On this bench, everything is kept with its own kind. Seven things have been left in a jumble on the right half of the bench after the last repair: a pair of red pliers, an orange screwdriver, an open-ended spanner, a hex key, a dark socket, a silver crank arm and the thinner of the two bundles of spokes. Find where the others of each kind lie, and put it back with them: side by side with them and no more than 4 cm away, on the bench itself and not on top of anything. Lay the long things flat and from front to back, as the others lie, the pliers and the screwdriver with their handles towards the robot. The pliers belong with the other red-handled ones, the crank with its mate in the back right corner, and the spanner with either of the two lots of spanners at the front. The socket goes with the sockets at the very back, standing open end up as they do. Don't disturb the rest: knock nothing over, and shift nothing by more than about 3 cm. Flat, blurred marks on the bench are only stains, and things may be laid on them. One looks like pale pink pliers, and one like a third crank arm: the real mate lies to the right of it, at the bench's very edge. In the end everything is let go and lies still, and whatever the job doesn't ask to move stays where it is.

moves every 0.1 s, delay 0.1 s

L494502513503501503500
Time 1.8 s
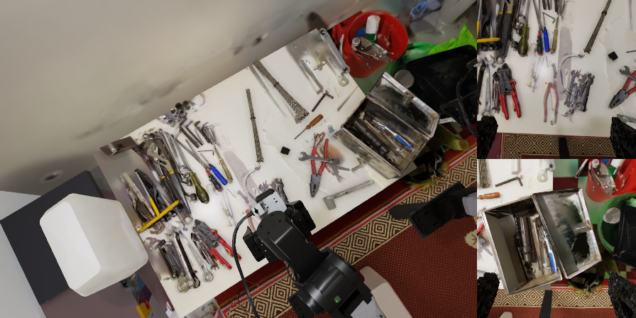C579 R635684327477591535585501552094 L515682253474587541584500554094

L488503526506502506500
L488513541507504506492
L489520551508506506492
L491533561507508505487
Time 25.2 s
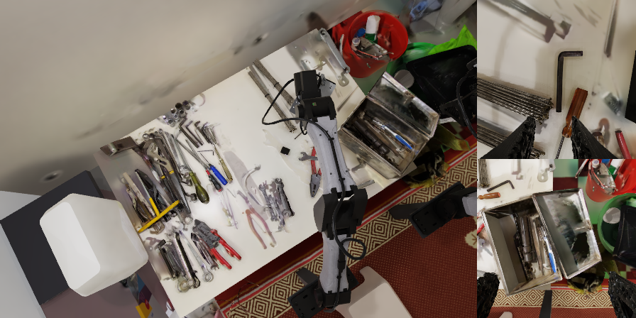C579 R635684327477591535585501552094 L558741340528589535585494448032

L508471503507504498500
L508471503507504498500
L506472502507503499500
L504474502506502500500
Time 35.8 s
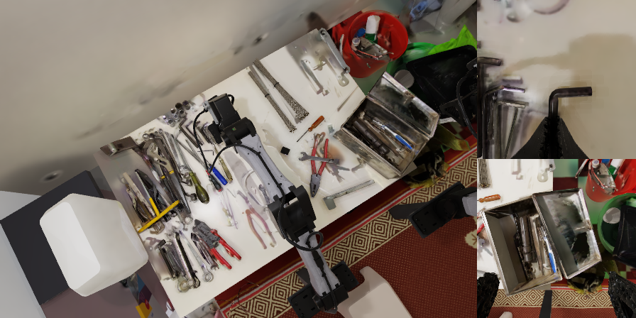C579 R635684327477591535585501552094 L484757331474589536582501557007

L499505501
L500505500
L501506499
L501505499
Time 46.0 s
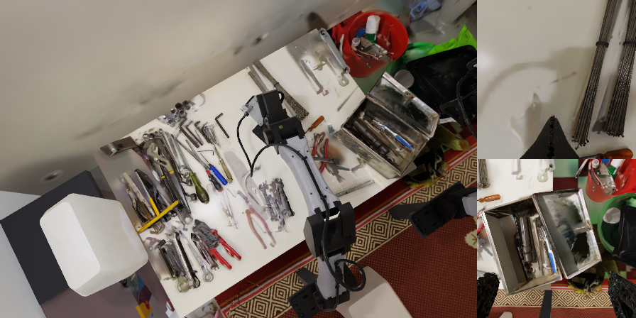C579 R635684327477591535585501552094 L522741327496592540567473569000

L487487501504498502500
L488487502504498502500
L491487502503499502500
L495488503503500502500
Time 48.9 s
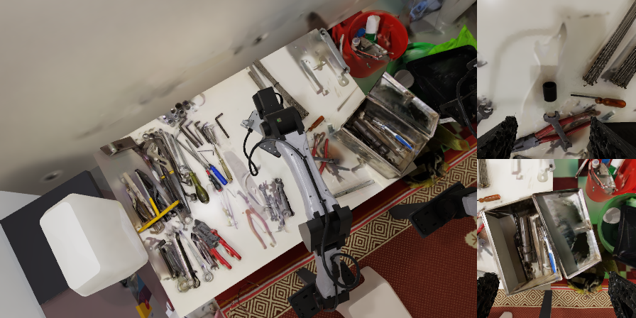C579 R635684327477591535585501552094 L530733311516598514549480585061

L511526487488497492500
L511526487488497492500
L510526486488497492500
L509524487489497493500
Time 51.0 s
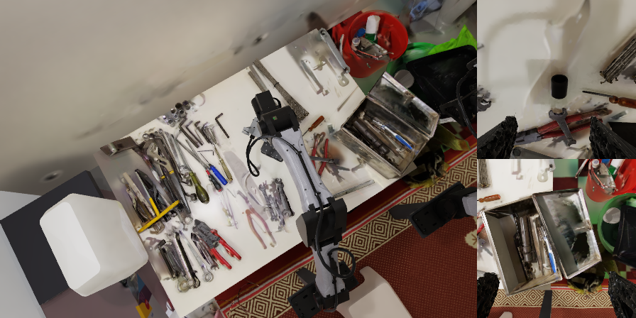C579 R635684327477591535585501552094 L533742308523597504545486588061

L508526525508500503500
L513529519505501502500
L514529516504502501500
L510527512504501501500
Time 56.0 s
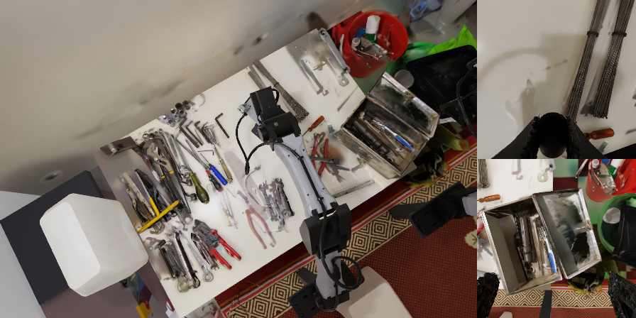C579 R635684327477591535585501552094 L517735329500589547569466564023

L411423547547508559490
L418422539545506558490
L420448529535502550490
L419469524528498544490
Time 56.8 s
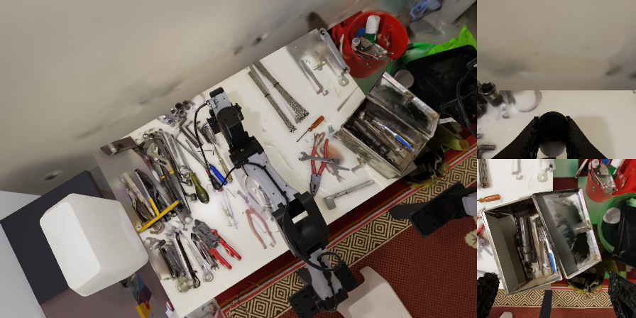C579 R635684327477591535585501552094 L478743345462546580589494546023

L461485509510495514490
L476503499503496508490
L484504495500496506490
L486499495500496505490
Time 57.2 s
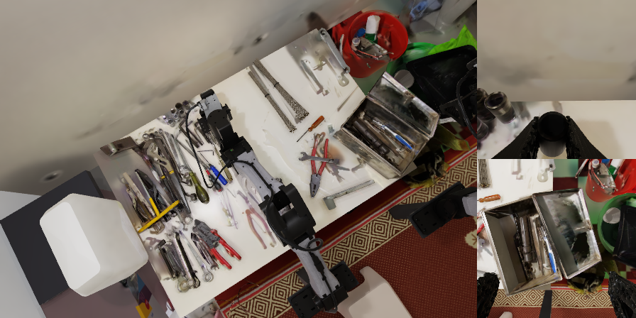C579 R635684327477591535585501552094 L472748347459543581588497547023

L486491496502496506490
L486485497503496506490
L486484497503496506490
L485484497503496506490
L487485497503496506490
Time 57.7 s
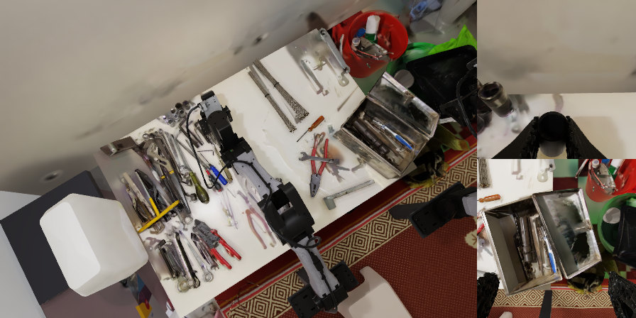C579 R635684327477591535585501552094 L472749347459543580588498547023

L488486497503496505490
L492488499502497503490
L497492500
L500494501
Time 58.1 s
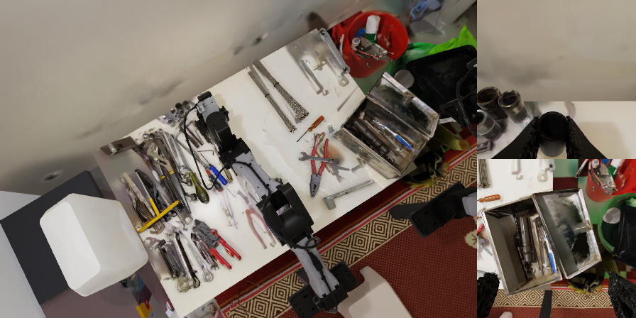C579 R635684327477591535585501552094 L469747346454540579587500550023

L501494501
L501494501
L501494501
L501495501
L502495502
L501495501
L501495501
L501495501
L501495501
L501495501
L501495501
L501495501
L501496501
L501496501
L501496501
L501496501
L501496501
L501496501
L500497500
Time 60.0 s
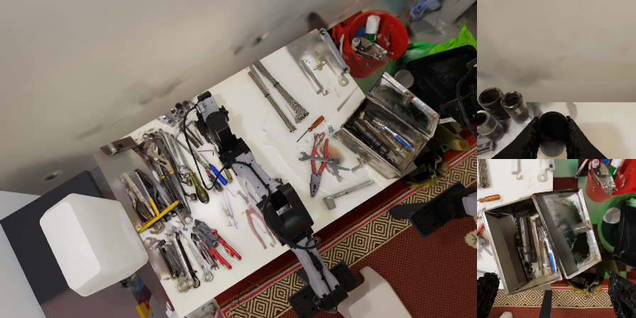C579 R635684327477591535585501552094 L468746346454540579586500550023

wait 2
L501502500
L500502500
L500502500
L500502500
L500502500
hold
L499508502500500501490
L497515505501501501490
L496524506
L495533507500500500490
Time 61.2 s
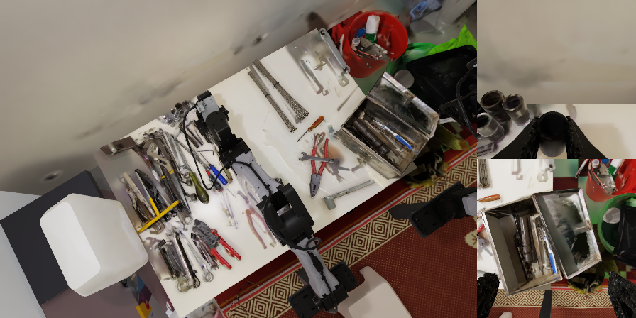C579 R635684327477591535585501552094 L468745346453539580586500550023

L497542507
L499552505497500498490
L500549502497500498490
L499538501
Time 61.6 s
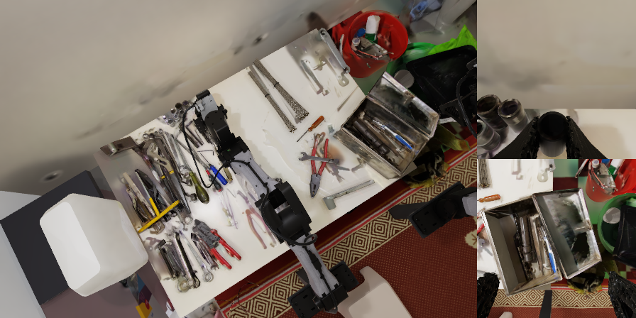C579 R635684327477591535585501552094 L467750348454539579586500550023

L499528501
L499524502
L499524502
L499525502
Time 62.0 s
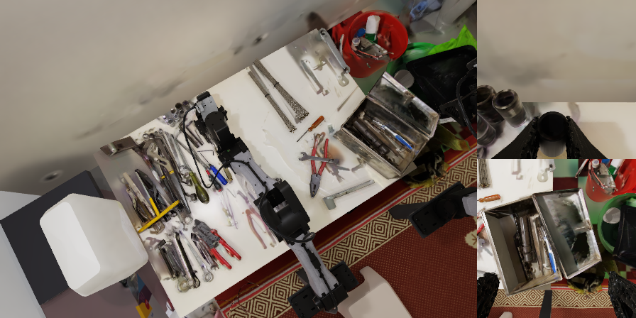C579 R635684327477591535585501552094 L467751348453539580586500550023

L500524500
L501521499
L501512499
L501506499
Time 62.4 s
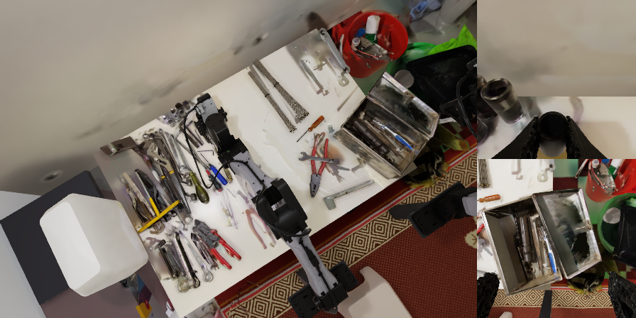C579 R635684327477591535585501552094 L467755348453538580586500550023

L501506499
L501506499
L501506499
L501506499
L500506498
L500505498
L501505499
L502505499
L501505499
L501505498
L500503499498500499514
L500501500498500499513
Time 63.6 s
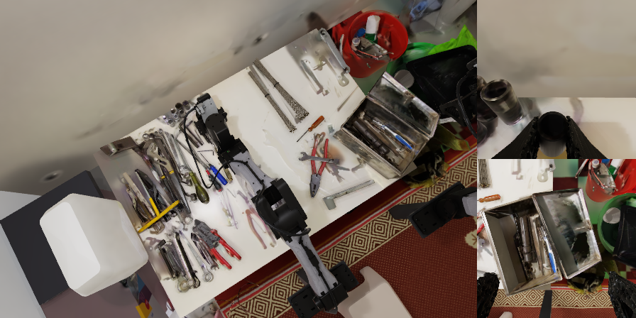C579 R635684327477591535585501552094 L467755349453538580586500550023

L500501500498500499512
L500497500
L500497500
L500497500
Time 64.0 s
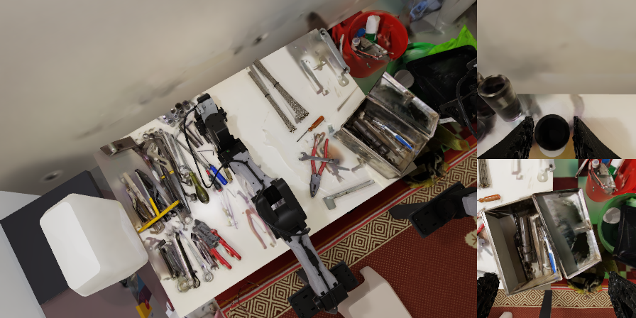C579 R635684327477591535585501552094 L467756348454540579586500550035

L500497500
L500497500
L500497500
L500497500
L500497500
L500497500
L500498500
L500497500
L500497500
L502470497501501501500
L504442494502501502500
L508428487
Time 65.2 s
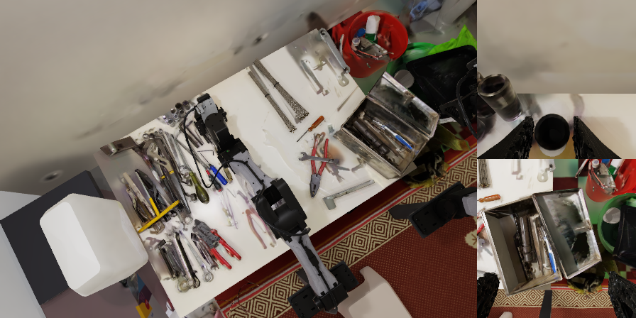C579 R635684327477591535585501552094 L467756347454543578586500550035

L510413484504501504500
L530422478500506504500
L551445473493511502500
L576478467482520500500
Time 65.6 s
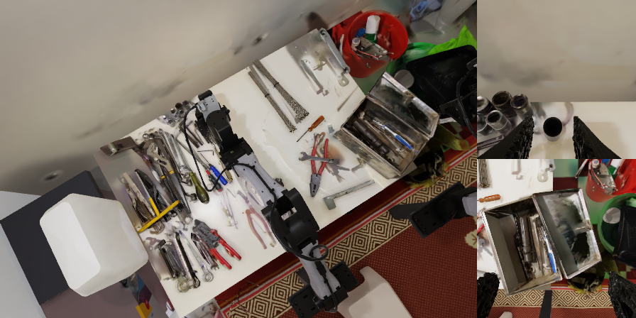C579 R635684327477591535585501552094 L473737340455545577587502549035

L595499469476529498500
L606512469472539497500
L607518466470545497500
L600508465474550498500
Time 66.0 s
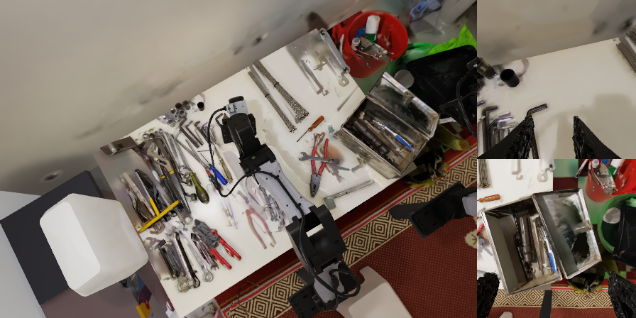C579 R635684327477591535585501552094 L501740332480567572598509519035

L595498465477553498500
L592488471484553499506
L588477480491553499506
L583472490499548499500
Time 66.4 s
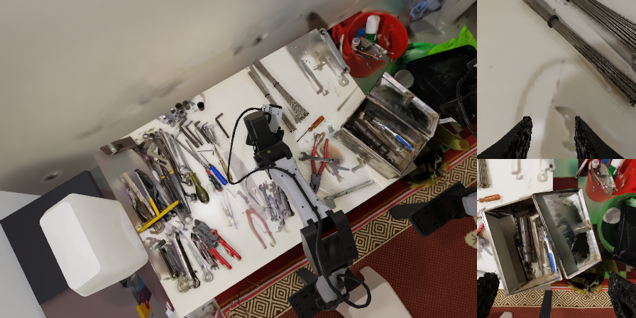C579 R635684327477591535585501552094 L526744325513583554595506469040

L579473495503543499500
L570481496505534498500
L562487496505528498500
L550492495504520497500
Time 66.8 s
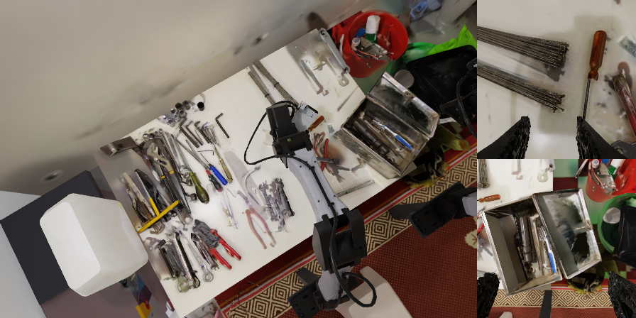C579 R635684327477591535585501552094 L548742325531584545577506437040

L541496492502515496500
L527496491501509496500
L518496491500506496500
L512495492500504496500
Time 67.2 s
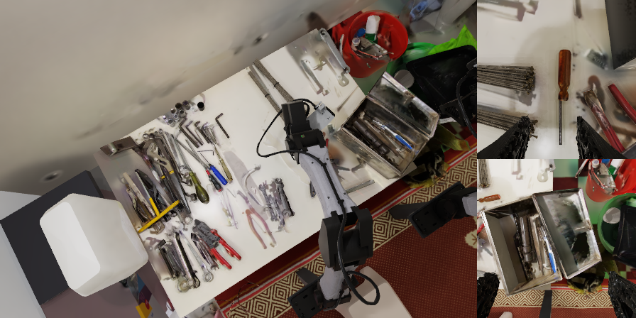C579 R635684327477591535585501552094 L555743325535583543571507430040

L510494492501504496500
L510494493501503496500
L510494493501503496500
L509493494501503496500
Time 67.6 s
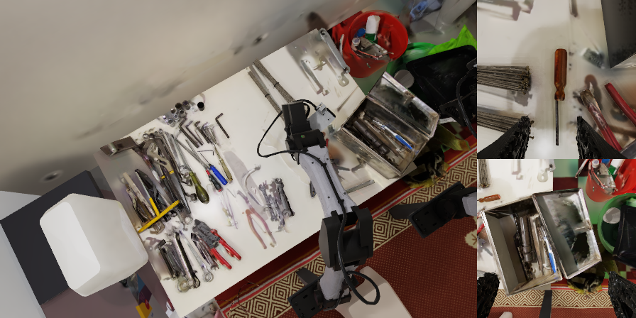C579 R635684327477591535585501552094 L556744324537583541570505429040

L507491497502502497500
L504490499
L502493500
L501498500
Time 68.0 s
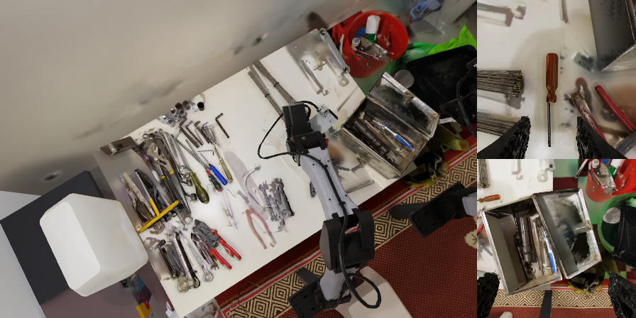C579 R635684327477591535585501552094 L558741323540581543569504427040

hold
L500503500
L500502500
L500502500
L499502500
L499502500
L499502500
L499502500
L499502500
L503502513504500499500
L507502527508500498500
L513511535508500496500
L517522541507501493500
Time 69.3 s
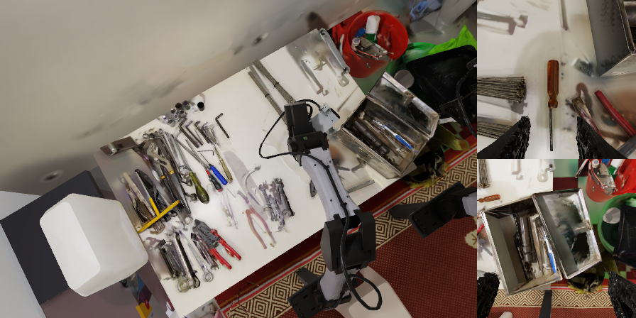C579 R635684327477591535585501552094 L560740326541579545568507427040

L517533539504501493500
L514535536503500494500
L510529528502499496500
L507523524503499497500
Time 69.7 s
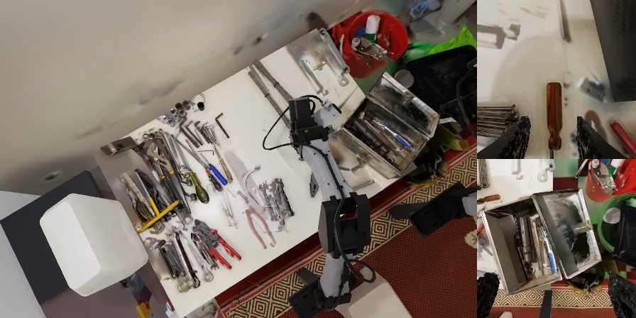C579 R635684327477591535585501552094 L565752333545578544566504425040

L505521513500499497500
L503523503496498497500
L502518502496498497500
L502515503497498497500
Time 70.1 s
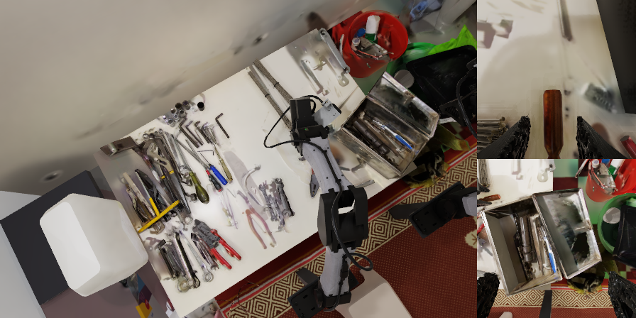C579 R635684327477591535585501552094 L566755334546578543566503425040

L502515503497498497500
L502514503497499497500
L501515503497499497500
L501514503497499497500
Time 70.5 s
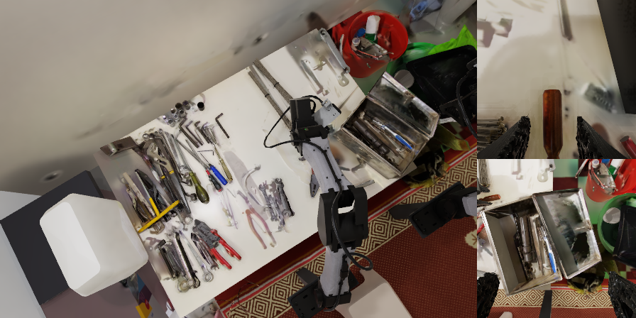C579 R635684327477591535585501552094 L567756333546578542566501425040

L501511504498499498500
L499504503
L499503502
L499503501
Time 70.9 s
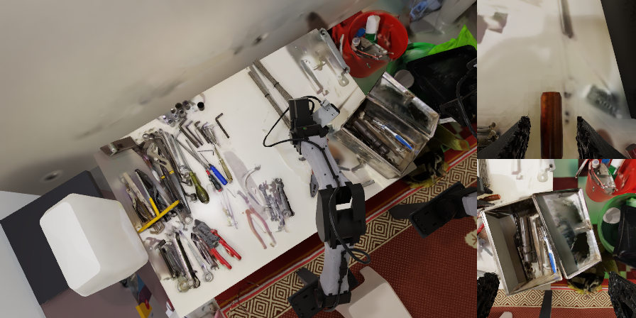C579 R635684327477591535585501552094 L567758334548577541566499425040

L499503501
L499503500
L499503499
L499503499
L499503499
L499503499
L499502499
L499502499
L499502499499499501460
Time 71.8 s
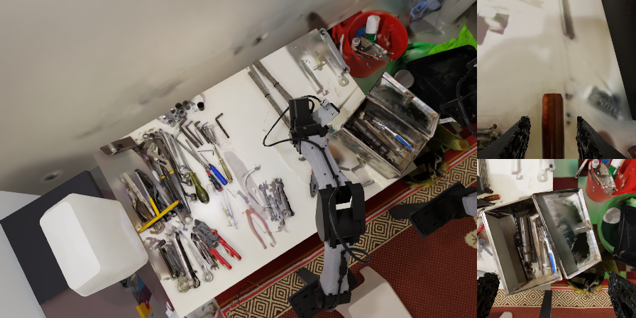C579 R635684327477591535585501552094 L567758335548577542567499425040

L499502499499499501460
L499502498499499501482
L499502498499500501485
L499502498499500501485
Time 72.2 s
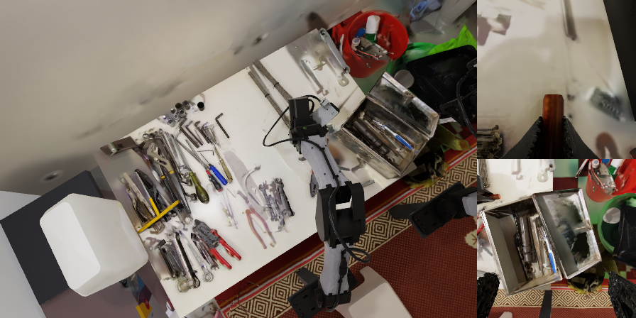C579 R635684327477591535585501552094 L567758335548577542567499426016

L499502497499500501485
L499502498
L499502498
L499502498
L499502498
L499502498
L499502498
L499502498
L500501498
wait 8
L501481493498500500490
L502460487497501500490
L501447482497504500490
L499435481498508499490
L485423479508520500490
L471414474517531501490
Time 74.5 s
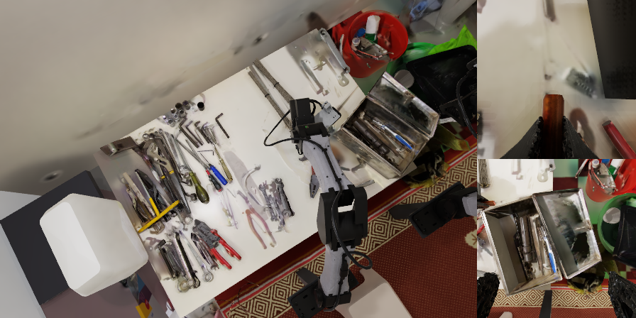C579 R635684327477591535585501552094 L567754327547583530563492422016

L452430464518533499490
L439448459516531497490
L436474463515525496490
L440493471514520496490
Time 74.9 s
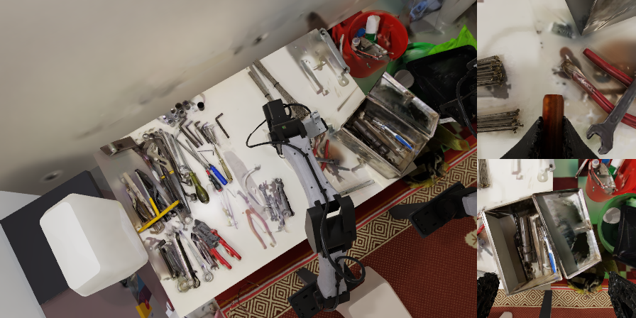C579 R635684327477591535585501552094 L546745315550584523541501409016

L461513482511515494490
L479526490508511493490
L496521498507508492490
L505514502507505492490
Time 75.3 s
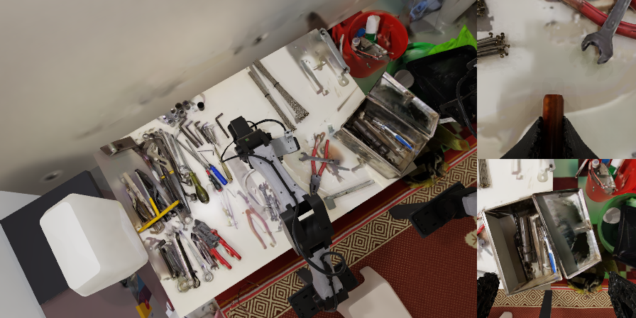C579 R635684327477591535585501552094 L534756307553583518531501405016

L509507500505502491490
L512504496501501490490
L509503496500500492490
L505502497500500494490
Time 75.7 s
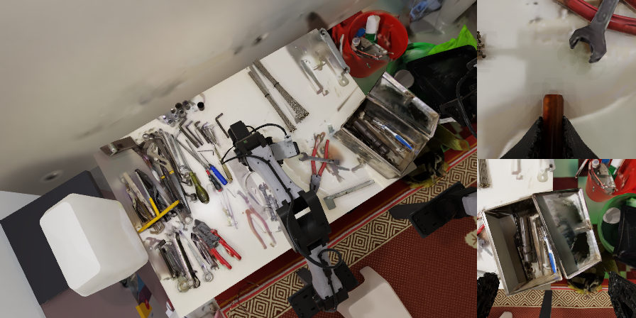C579 R635684327477591535585501552094 L536758306558580518529501404016

L504502497500500495490
L503502497500500495490
L503502497500500495490
L503502498500500496490
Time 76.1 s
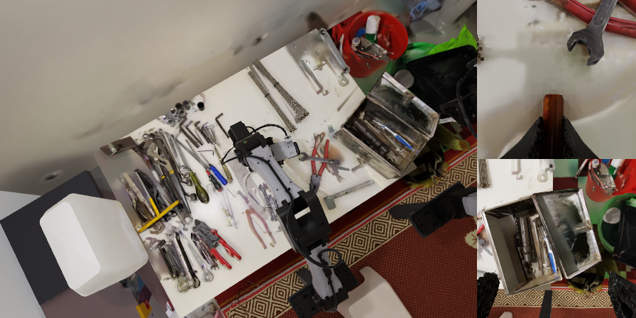C579 R635684327477591535585501552094 L537758306558579518529501404016

L503502498499500496490
L502502498499499496490
L501502498
L499501499
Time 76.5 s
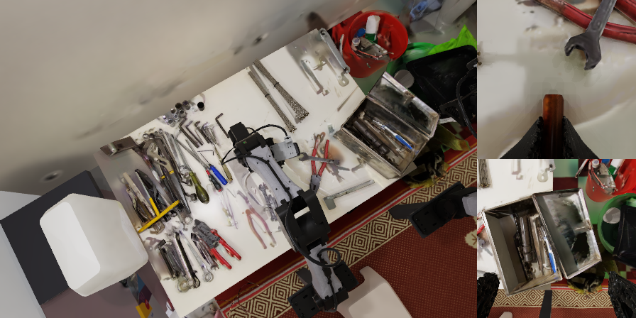C579 R635684327477591535585501552094 L538758306561577518529500404016

L499501499
L499501499
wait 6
L499501499499500501514
L499501499499500501513
L499501499499500501511
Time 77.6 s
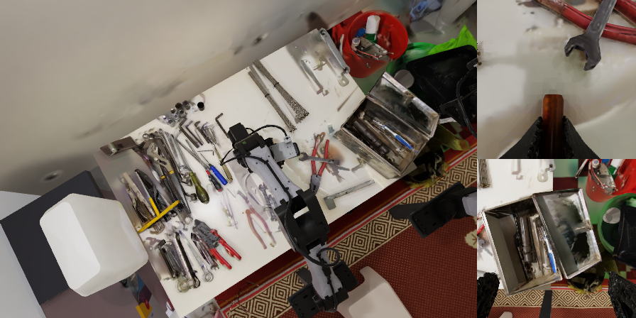C579 R635684327477591535585501552094 L538758305562576517529498404028

L497501503
L497474503503500503500
L497446503504500504500
L496440504502496505500
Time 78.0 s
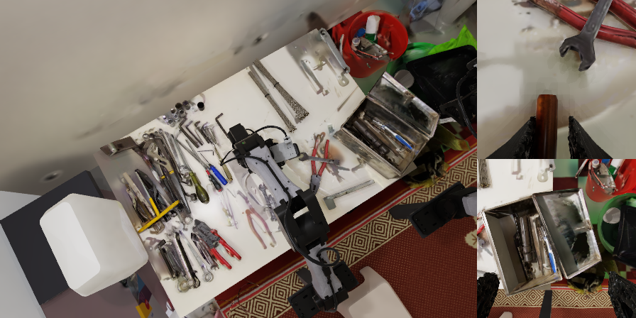C579 R635684327477591535585501552094 L538758304562577516529496404028

L495434508503493506500
L495442509490475507500
L494449509478459507500
L494454509473449508506
